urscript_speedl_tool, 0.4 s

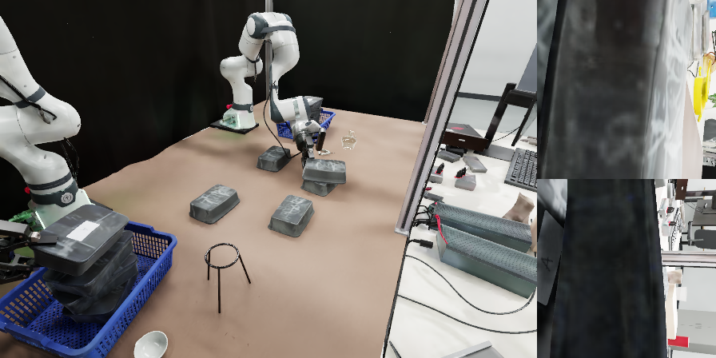R -431 412 411, 89 29 35, 27 -96 10, 50. L 175 559 1048, 11 35 -93, 4 -94 -35, 87. Camera 630, 0 51 86, 100 0 0

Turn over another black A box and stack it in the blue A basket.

speedl(in_tool([-0.001, -0.020, 0.001, 0.35, 0.00, 0.01]), a=5) # right
rq_move(62) # right
speedl(in_tool([0.001, 0.042, -0.009, -0.01, 0.00, 0.00]), a=5) # left
rq_move(122) # left
